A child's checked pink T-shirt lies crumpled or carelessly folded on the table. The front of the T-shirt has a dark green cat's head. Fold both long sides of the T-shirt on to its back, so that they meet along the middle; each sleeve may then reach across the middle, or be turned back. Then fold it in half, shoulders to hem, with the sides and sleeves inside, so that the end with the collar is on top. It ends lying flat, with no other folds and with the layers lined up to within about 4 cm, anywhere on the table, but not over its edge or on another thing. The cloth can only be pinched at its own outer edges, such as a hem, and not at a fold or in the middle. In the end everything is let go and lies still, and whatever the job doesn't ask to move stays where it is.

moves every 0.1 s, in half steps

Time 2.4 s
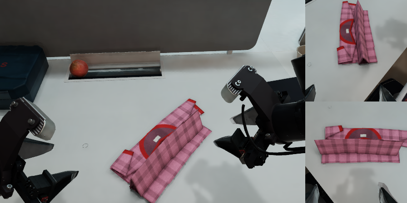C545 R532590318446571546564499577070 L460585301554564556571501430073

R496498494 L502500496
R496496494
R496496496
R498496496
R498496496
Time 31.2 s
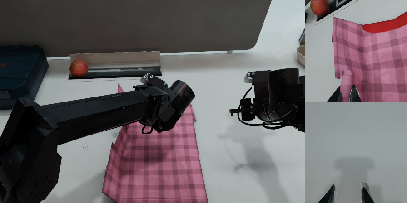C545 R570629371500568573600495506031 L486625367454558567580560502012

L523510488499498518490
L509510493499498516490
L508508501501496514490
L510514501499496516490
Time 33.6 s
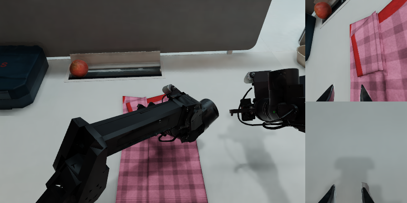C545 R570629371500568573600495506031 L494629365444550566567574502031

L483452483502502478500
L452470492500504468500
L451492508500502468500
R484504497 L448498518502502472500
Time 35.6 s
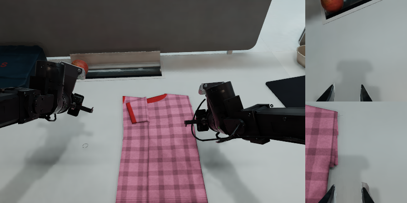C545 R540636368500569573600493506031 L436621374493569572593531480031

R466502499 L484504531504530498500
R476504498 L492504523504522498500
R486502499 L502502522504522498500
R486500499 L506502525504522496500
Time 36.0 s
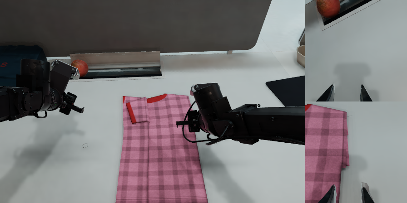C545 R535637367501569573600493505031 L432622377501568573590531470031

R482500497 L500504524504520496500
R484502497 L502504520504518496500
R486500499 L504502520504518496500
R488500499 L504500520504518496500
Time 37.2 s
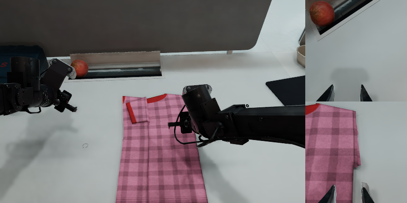C545 R530638367502569573600492504031 L430623381511567573585531458031

L506498504
L502498502
hold
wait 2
R502522506
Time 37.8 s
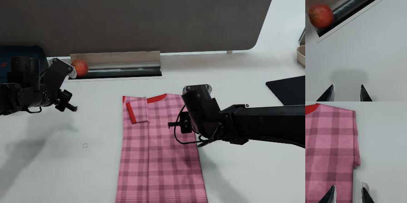C545 R530638367502569573600492504031 L430623382512567573585531458031

R501544512502502502500
R503554512
R503550510502504502500
R501534510
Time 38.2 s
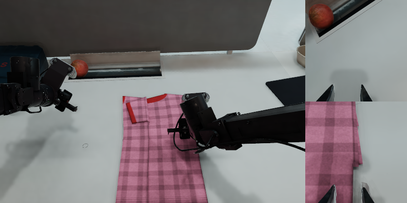C545 R531647369503569573600492503031 L430623382512567573585531458031

R500526506
R502512502502500502468
R504510496500500500468
R504512494496500500481
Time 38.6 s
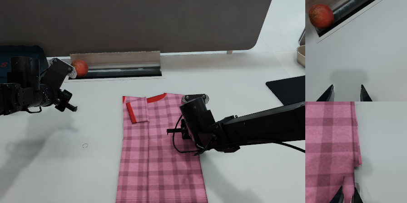C545 R530648370503567574600494502012 L430623382512567573585531458031

R502510494496500500488
R504510494496498500488
R504510494496498498488
R498484494497498492490
R494460494497498488490
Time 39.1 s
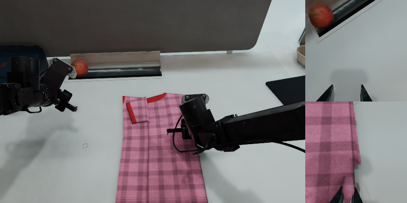C545 R530648369505568573600491502012 L430623382512567573585531458031

R488444493499498482490
R484438501505500484490
R486446501505502484490
R494466502503502490490
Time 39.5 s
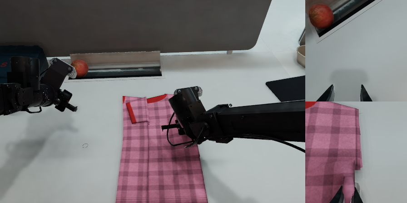C545 R528640368511568572598482503012 L430623382512567573585531458031

R494470502503502492490
R490470503505500492490
R486468503507500492490
R488474503505500492490
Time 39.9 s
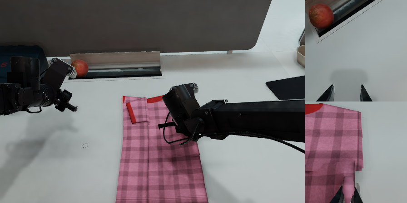C545 R526637368513567573597477503012 L430623382512567573585531458031

R490476503505502492490
R490478503505502492490
R490478503504502494490
R494480504
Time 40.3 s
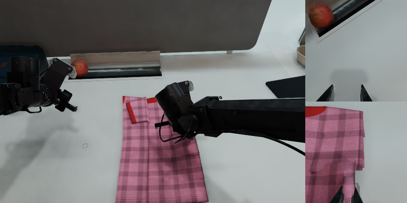C545 R524635368516567573596473504012 L430623382512567573585531458031

R498484504
R500488504
R500488506
R498488506
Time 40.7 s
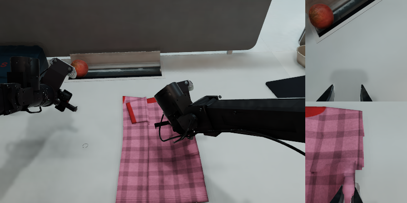C545 R524634368517566573596472503012 L430623382512567573585531458031

R498488506
R498492504
R500494502
R500496502
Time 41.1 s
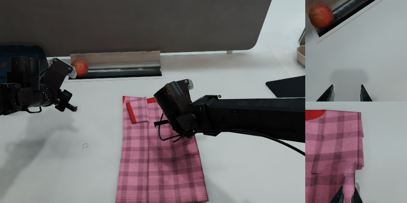C545 R524634368517566573596472502012 L430623382512567573585531458031

hold
hold
R477482492501500484490 L502502500
R451468484500498468490
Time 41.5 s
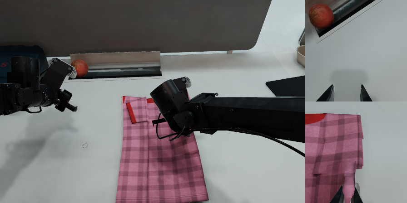C545 R521630368520563575595468502012 L430623382512567573585531458031

R457476483498498470490
R464498477497500466490
R458502479497504460490
R467504481498502470490
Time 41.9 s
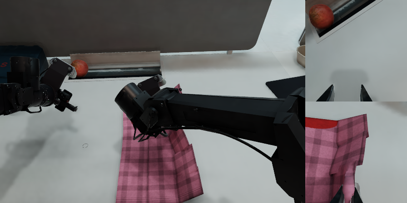C545 R510627365531558576587450503012 L430623382512567574585531458031

R468514477496500472490
R471516486498502470490
R469520488498504468490
R481516483498500480490
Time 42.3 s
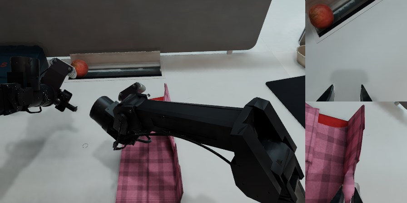C545 R503629364538553576579439503012 L430623382512567574585531458031

R493516489499502482490
R494516498499502484490
R492522497499502482490
R490520493497500484490
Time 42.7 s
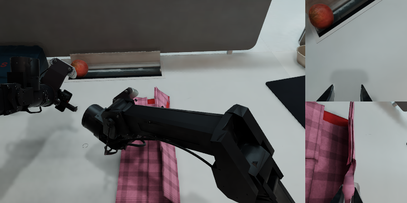C545 R500632363543550575574433502012 L430623382512567573585531458031

R492512493499500486490
R496512496499500486490
R496512496499500486490
R496514496499500486490
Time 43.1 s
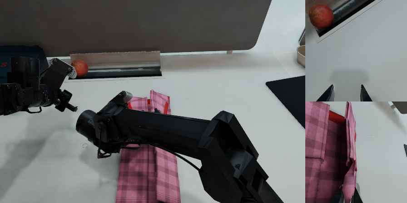C545 R498633363545547576570429502012 L430623382512567573585531458031

R498512494499500488490
R502508496499500490520
R504504496498500494520
R506502498498500494517
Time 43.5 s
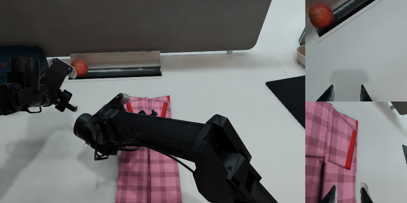C545 R497634362546546576569427502030 L430623382512567573585531458031

R506504496
R506504496
R506504496
R504504498
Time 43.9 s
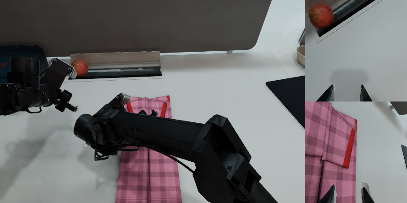C545 R498634362547546576567426503031 L430623382512567573585531458031

R502504498
hold
hold
hold
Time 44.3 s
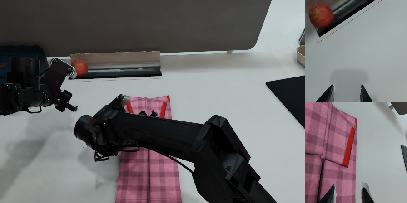C545 R498635362547545575567426503031 L430623382512567573585531458031

hold
R493478489500496502500 L498500500
R486456479498492504500
R487462483495478508500
R493478491491466509500
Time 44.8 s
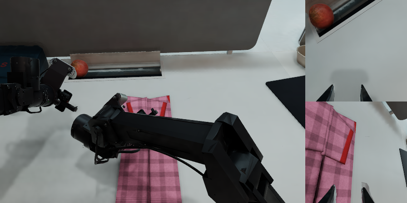C545 R497630359540547578567426509031 L430623382512567573585531458031

R490496505489460511500
R485498511489456511500
R485496513491456511500
R485494513491454513500
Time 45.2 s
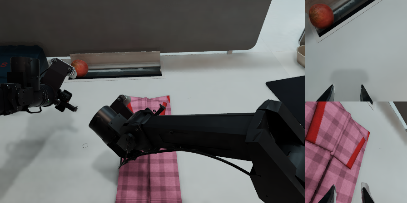C545 R497631360519554582566431531031 L430623382512567573585531458031

R485496513491454513500 L511498509502514502500
R485494515491454511500 L525498518504530502500
R487494517493454512500 L536496523504542502500
R487494519493454514500 L541496521504544504500
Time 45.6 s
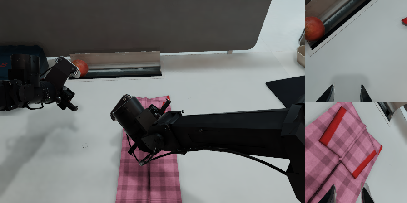C545 R497632362495560580559438551031 L434623385524565572576533444031

R488494523493452514500 L547498520502544504500
R490492525493452514500 L551498518502544504500
R492492527493452512500 L553498516502546504500
R492492529493452512500 L557498514504546504500
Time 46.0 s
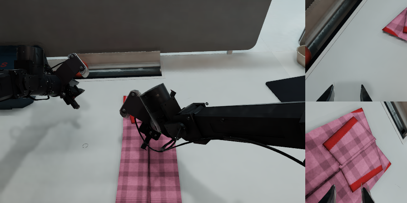C545 R497633367472565571548445569031 L442623390540565565558536427031

R495492534493450512500 L563500513502546504500
R497492540495450514500 L565500511502546502500
R498494548495450514500 L569500511502546502500
R500500548493450512500 L571502509502546502500
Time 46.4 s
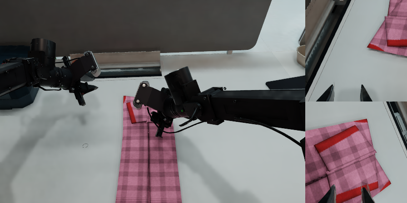C545 R499633376452566557532452582031 L453623394555564553536539415031

R504500550493452512500 L578510508500540502500
R506500553493452512500 L580516506500536502500
R502500532495464510500 L558514500498524502500
R504500532495464510500 L552514500498522500500
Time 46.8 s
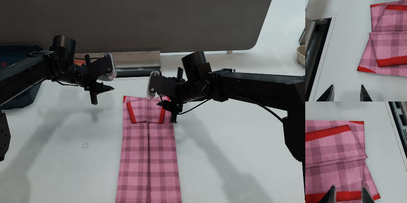C545 R502635386438566542516458589031 L465626397563565542518540410031

R501498540495462510500 L554514504500522500500
R505498540495466510500 L550516504500520500500
R514500533495472508500 L546516496498516500500
R506498525495476510500 L537508495498514498500
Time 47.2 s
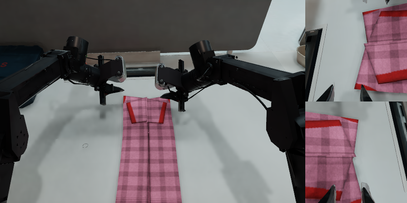C545 R505636395431566531504461592031 L473630399566566536509541409031

R497496516497476510500 L528504498498510498500
R499496512497480508500 L522504498498510498500
R499494510497484508500 L520502496498508498500
R497492508499486508500 L519500493498508498500
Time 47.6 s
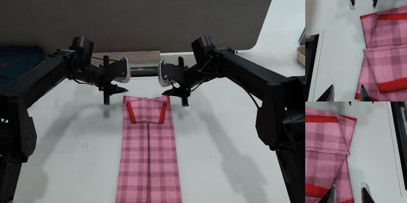C545 R506637399428565524497463593031 L476631400567566534505541409031

R498492506499488510500 L519500493498506498500
R498492506499488510500 L519500493498506498500
R497490508499488510500 L518500495498506498500
R498490506499488508500 L514500495498506498500
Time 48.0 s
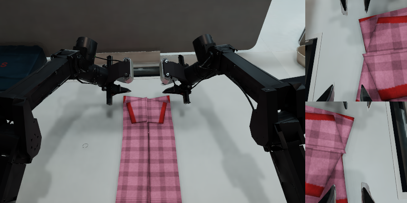C545 R507637402427564521495463593031 L478632400568566533503542409031

R496492498497490508500 L511498493498506498500
R493492491497492508500 L507496492
R491488491499492508500 L507494492
R490486495501494508500 L507494492
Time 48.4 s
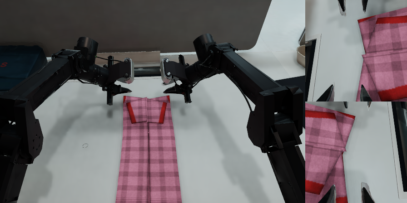C545 R507637401426565519493464593031 L479632400568566532502542409031

R490488495501494508500 L505496492
R494490498502496506500 L504496494
R498492500 L502496496
R500496500 L502496498
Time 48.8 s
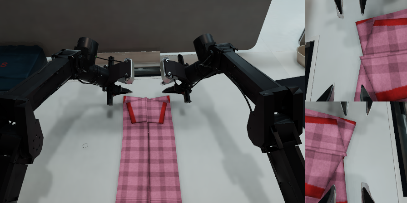C545 R506636401424562518492464593031 L479632399569566530501541409031

hold
hold
R500492502
R500494500
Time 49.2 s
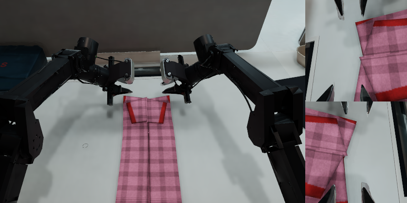C545 R506637401424562518492464593031 L479632399569565530501541409031

R500494500
hold
hold
hold
R500518506504500500500 L500518506
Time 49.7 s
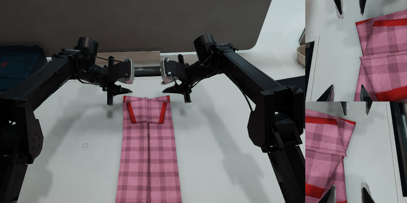C545 R506636401424562518492463593031 L480632399569565530501541409031

R499536512506500500500 L501536512502500500500
R499550514510498501500 L501552514504500500500
R499554514512498501500 L499560514504498500500
R499548510508500501500 L499548510
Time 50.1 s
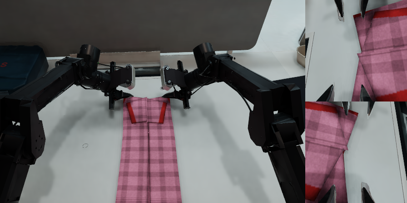C545 R506644403423560521492459591031 L480639401570565531501543410031

R499532508506500500500 L497536508
R500518504504500500484 L498522506502500502485
R500514500500500498484 L498516504500500502485
R500510500500500498490 L496512502500498502491
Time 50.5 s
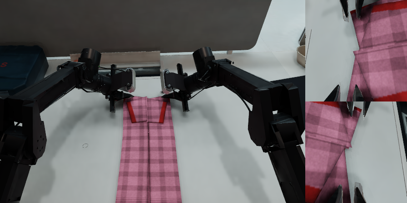C545 R506646403423560522492457590016 L480642401570564532501544410017

R500506500 L496510502
R500508500 L496510502
R502508500 L496502504
R502506500498502500484 L496502504500498502483
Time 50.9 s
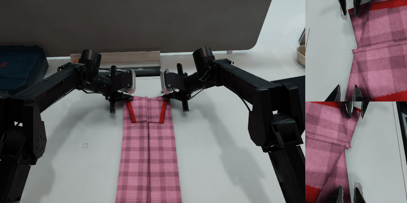C545 R506646403423560522492456590015 L480642401570564532501544410014

R500506500498502500484 L496502502500498502483
R500504502500502500487 L498502502500500502488
R500504502500502500487 L498504500500500500488
R500502500498500500487 L498502500500500500488
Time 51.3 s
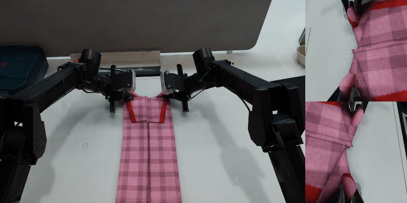C545 R506647403423559522492456589013 L480642402569565532501544410012

R500484496500500496490 L500486494
R501466490502502494490 L501464492504500500490
R501452486506502494490 L499448488506500498490
R497440488508500497490 L501442490508500499490
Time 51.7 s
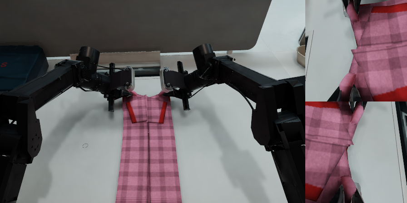C545 R506642402425562524492455589013 L479637400569564533501545411012

R498460496506500498490 L502462494506500498490
R500486498 L504482498
L504496498
L504498498
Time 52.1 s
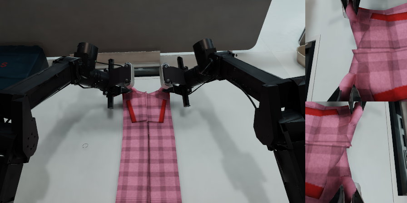C545 R506638402425562525492454588013 L479634400569563535501547412012

hold
L502496500
L502496500
L502496500
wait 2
R502456478506500498490 L500454480506502500490
